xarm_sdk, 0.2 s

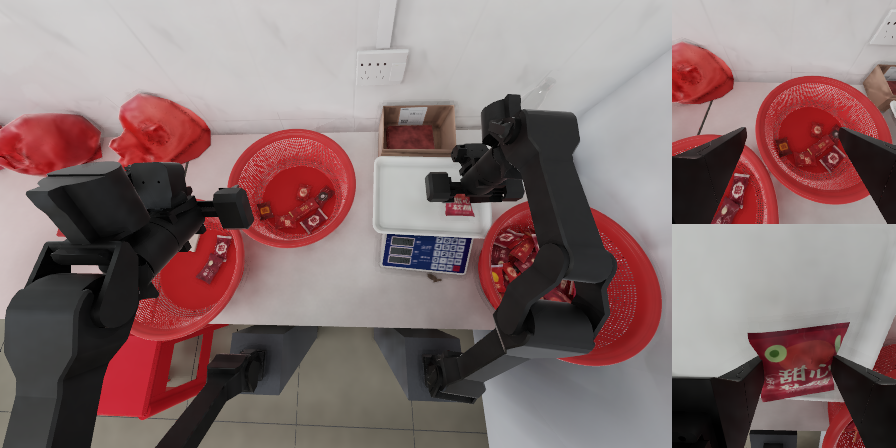R 398 -274 137, 0 -1 -100, 0 -100 1, 54. L 350 232 297, 77 1 -64, 2 -100 1, 86. Camera 183 -12 660, 28 5 -96, 2 -100 -5
right.set_servo_cartesian([397.9, -274.5, 137.2, 179.3, 0.1, 0.1])
right.set_gripper_position(533)
left.set_servo_cartesian([350.1, 231.7, 296.6, 178.7, -50.2, 2.3])
left.set_gripper_position(850)

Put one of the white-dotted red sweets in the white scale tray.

right.set_servo_cartesian([396.5, -202.8, 133.1, 180.0, 0.1, -0.5])
right.set_gripper_position(462)
left.set_servo_cartesian([350.1, 231.7, 296.5, 178.8, -50.2, 2.3])
